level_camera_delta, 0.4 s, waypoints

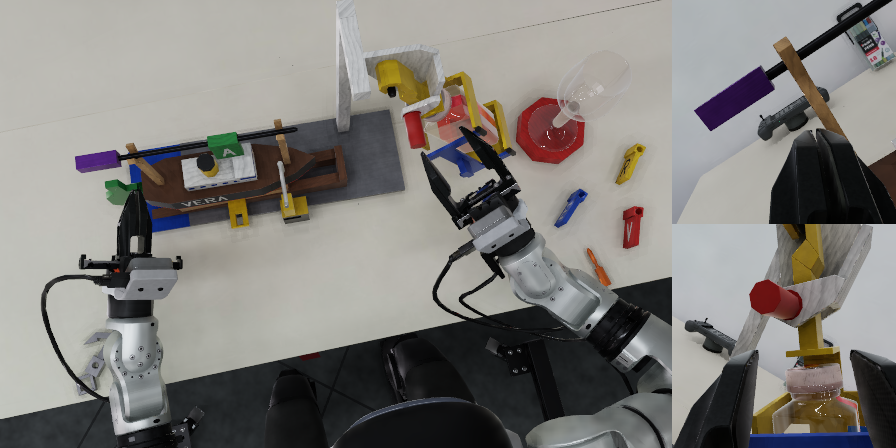R 118 627 205, -61 -33 72, 78 -42 47, 42. L -225 679 161, 4 -15 99, 85 52 5, 0. Camera 844, 0 98 19, 100 0 0

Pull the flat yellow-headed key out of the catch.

R501501500500500500499 L482500500498497499500
